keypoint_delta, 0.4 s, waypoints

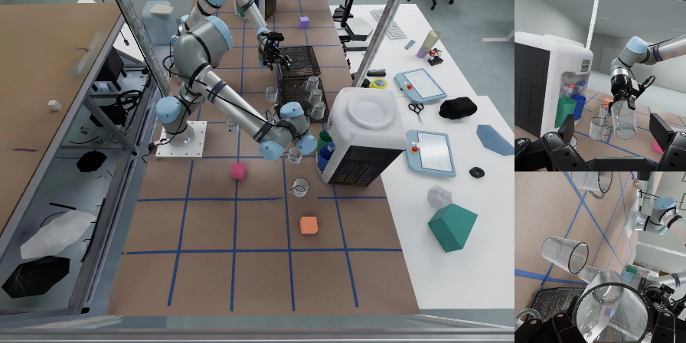R 88 806 752, -27 39 88, -38 -88 28, 73. L 104 723 968, 27 0 -96, -94 -23 -26, 87. Camera 1004, -2 88 48, 100 2 0

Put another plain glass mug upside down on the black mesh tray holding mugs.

R531472602449390537548453501 L500500500496499499504501501
